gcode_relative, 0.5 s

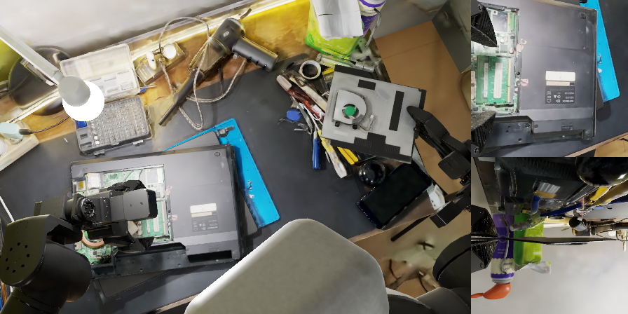R 300 -444 76, 95 30 -4, 4 1 100, 2. L 317 132 73, -11 -40 -91, -96 28 -1, 77. Camera 159 16 1155, 18 -8 -98, -40 -91 0

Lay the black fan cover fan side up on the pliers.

T1 G91 G1 X0.9 Y-0.7 Z-2.0 A-0.7 B-0.4 C-0.5 S0.0
T2 G91 G1 X-0.1 Y0.3 Z-1.7 A0.9 B-0.2 C-0.2 S78.5
